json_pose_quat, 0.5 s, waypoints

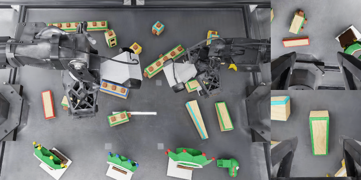R 94 -193 79, -1 -1 -100, 94 35 -1, 56. L -5 124 249, -8 18 -98, -99 -16 5, 56. Camera -156 -1 806, 29 0 -96, 0 -100 0
{"right": {"position": [0.094, -0.193, 0.079], "rotation": [0.000, 0.569, 0.822, -0.007], "gripper": 0.056}, "left": {"position": [-0.005, 0.124, 0.249], "rotation": [0.044, -0.757, 0.646, 0.089], "gripper": 0.056}}

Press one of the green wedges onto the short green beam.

{"right": {"position": [0.097, -0.199, 0.045], "rotation": [0.005, 0.565, 0.825, 0.001], "gripper": 0.057}, "left": {"position": [-0.005, 0.124, 0.248], "gripper": 0.057}}
